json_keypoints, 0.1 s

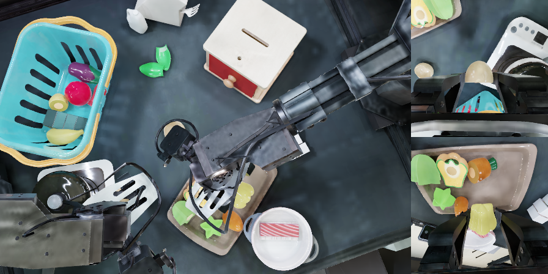R -103 -46 83, -17 -11 -98, 58 -81 -1, 38. L -61 145 129, 17 5 -99, -28 96 0, 38. Camera -104 3 707, 16 -6 -99, -32 -95 0
{"right": {"points": [-83.6, -33.0, 201.0, -120.2, -22.2, 83.7, -86.6, -69.2, 83.0]}, "left": {"points": [-80.9, 139.1, 246.9, -69.0, 172.2, 128.6, -53.1, 116.8, 128.7]}}

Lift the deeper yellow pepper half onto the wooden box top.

{"right": {"points": [-47.5, -51.1, 215.9, -73.0, -55.8, 98.3, -61.9, -72.5, 98.3]}, "left": {"points": [-82.1, 137.1, 246.9, -65.4, 151.9, 128.6, -60.0, 132.7, 128.6]}}
